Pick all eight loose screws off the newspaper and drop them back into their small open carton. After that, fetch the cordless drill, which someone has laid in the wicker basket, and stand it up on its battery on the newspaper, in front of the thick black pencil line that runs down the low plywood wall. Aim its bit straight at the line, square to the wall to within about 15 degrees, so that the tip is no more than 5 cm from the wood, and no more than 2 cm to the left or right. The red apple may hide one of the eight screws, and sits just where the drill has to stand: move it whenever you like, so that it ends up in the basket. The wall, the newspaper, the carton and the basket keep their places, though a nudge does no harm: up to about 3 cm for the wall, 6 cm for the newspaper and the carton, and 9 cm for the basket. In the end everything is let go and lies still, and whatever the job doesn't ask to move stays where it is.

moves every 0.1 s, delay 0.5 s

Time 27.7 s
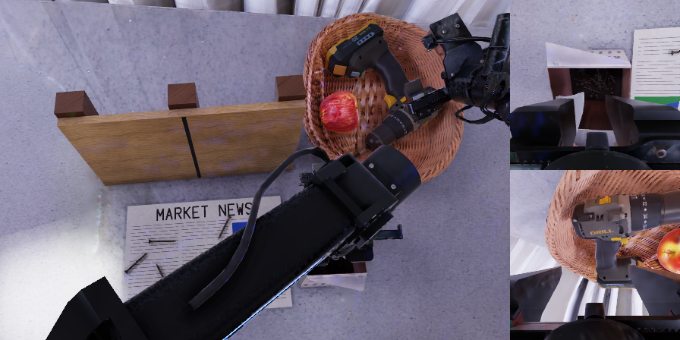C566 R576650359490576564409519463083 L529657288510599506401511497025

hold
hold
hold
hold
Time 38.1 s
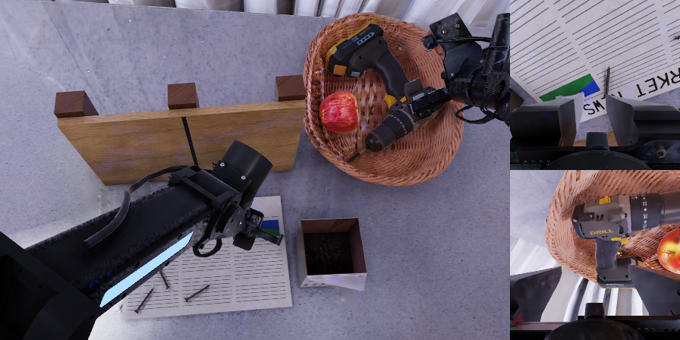C566 R576650359490576564409519463083 L493674302508597521408499538025

L494503501
L495502501
L496503501
L496504501
L495503501
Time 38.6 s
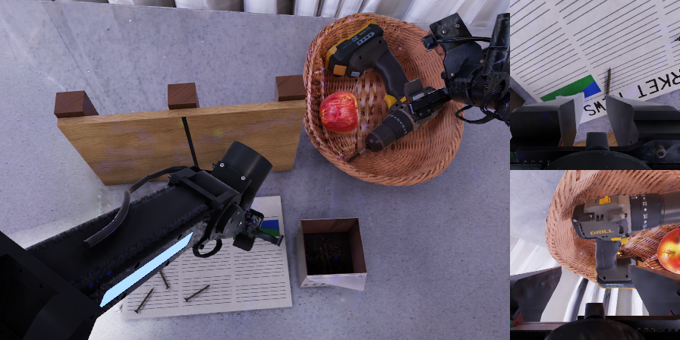C566 R576650359490576564409519463083 L493674302509597521408500538025

L496505501
L496506501
L498505501
L498506500
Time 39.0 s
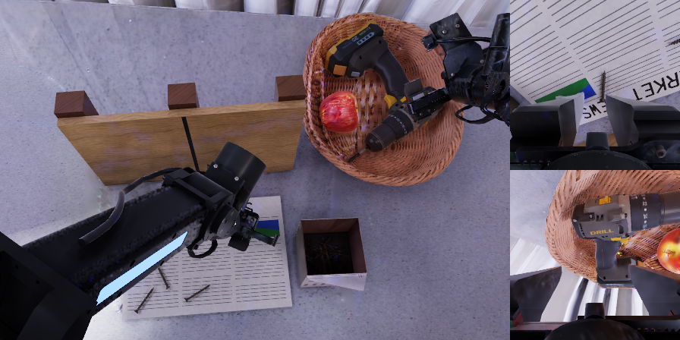C566 R576650359490576564409519463083 L491675302509597521408500538025

L499508499
L499507499
L500506500
L500507501
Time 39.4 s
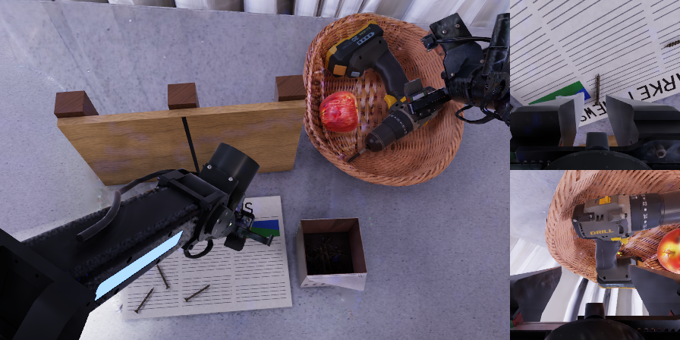C566 R576650359490576564409519463083 L489676302509597521407500538025

L500507500
L500500500
L500500500
hold
